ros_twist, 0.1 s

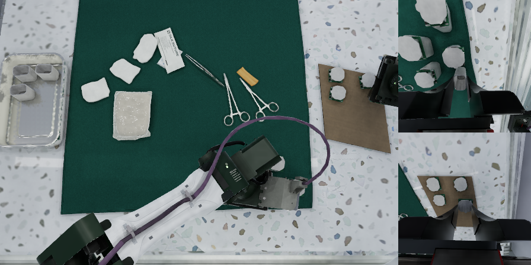R 446 -410 58, 47 -11 -87, -22 -98 0, 34. L 220 -70 41, -10 -39 -92, -98 19 3, 28. Camera 160 8 843, 24 2 -97, 0 -100 -2

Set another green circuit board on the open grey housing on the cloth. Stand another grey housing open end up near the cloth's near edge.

right_twist: {linear: {x: 0.000, y: 0.000, z: 0.000}, angular: {x: 0.00, y: 0.00, z: 0.00}}
right_gripper: {position: 0.023}
left_twist: {linear: {x: 0.000, y: 0.002, z: -0.004}, angular: {x: 0.00, y: 0.00, z: 0.00}}
left_gripper: {position: 0.019}
